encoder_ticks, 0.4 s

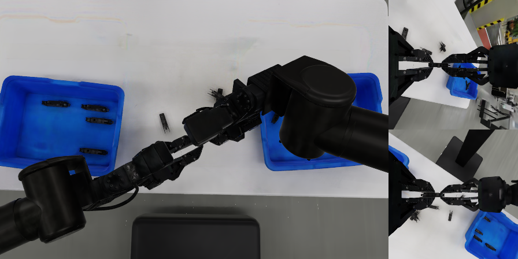R joints -89 -38 100 -107 -23 31 63, 392 -36 147, -18 28 -94, 86 51 -1, 13. L joints -33 58 -61 -131 55 37 7, 367 6 116, 40 -68 -61, -86 -51 0, 13. Camera 300 8 851, 14 0 -99, 2 -100 0
1034,1616,3184,833,1781,2399,2759,13,1674,2709,1359,556,2674,2469,2125,13

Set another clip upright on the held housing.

1041,1623,3185,838,1781,2400,2753,0,1674,2709,1359,556,2674,2469,2125,0
